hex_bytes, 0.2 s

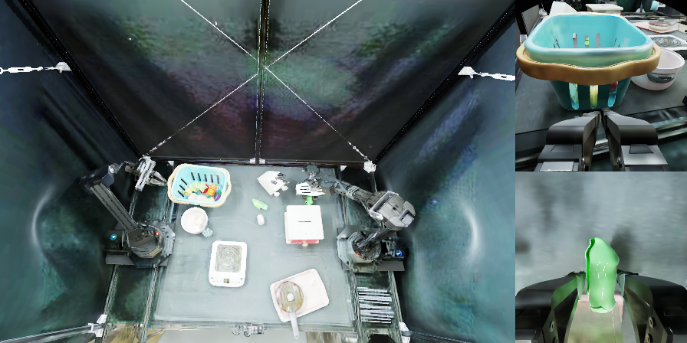R 271 1169 429, 0 100 0, 100 0 3, 32. L -417 1143 488, 91 33 -26, -27 -3 -96, 0. Camera 1220, 2 90 44, 100 -2 0

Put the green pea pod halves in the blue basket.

80B79E5468668A0703FFF800800800800800800FFF
